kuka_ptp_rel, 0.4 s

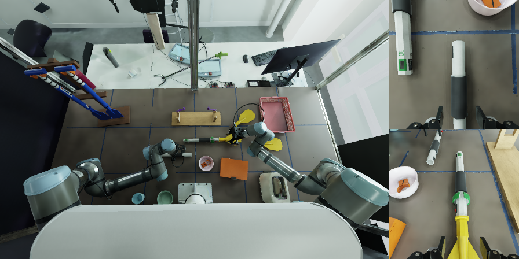R joints 46 -75 85 -27 135 -12, 468 -272 85, 0 56 -83, 100 -1 -1, 58. L joints -27 -118 -107 -89 -108 21, 354 156 77, 0 -1 -100, -100 2 0, 57. Camera 152 -4 1276, 32 0 -95, -2 -100 -1

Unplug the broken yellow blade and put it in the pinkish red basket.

R: PTP_REL {A1 0.06, A2 -0.01, A3 0.08, A4 -0.18, A5 -0.05, A6 -0.09}
R: GRIP(58.6)
L: PTP_REL {A1 -2.11, A2 -9.11, A3 14.27, A4 -16.77, A5 -4.98, A6 -3.82}
L: GRIP(56.7)
